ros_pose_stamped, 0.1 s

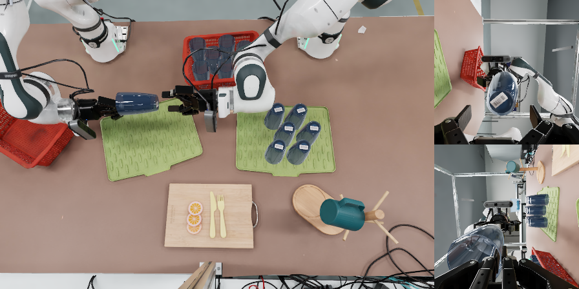R 459 -264 262, -2 100 3, -1 3 -100, 8. L 458 -134 296, 1 -100 -1, 0 -1 100, 90. Camera 891 64 1040, -35 -3 -93, 0 100 -3
right_pose: {position: {x: 0.4592, y: -0.2638, z: 0.2615}, orientation: {x: -0.695, y: -0.004, z: 0.010, w: 0.719}}
right_gripper: {position: 0.0077}
left_pose: {position: {x: 0.4578, y: -0.1338, z: 0.2958}, orientation: {x: 0.709, y: 0.006, z: 0.003, w: 0.705}}
left_gripper: {position: 0.0896}

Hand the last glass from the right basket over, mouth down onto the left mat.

right_gripper: {position: 0.0004}
left_pose: {position: {x: 0.4584, y: -0.1551, z: 0.2953}, orientation: {x: 0.706, y: 0.009, z: 0.009, w: 0.708}}
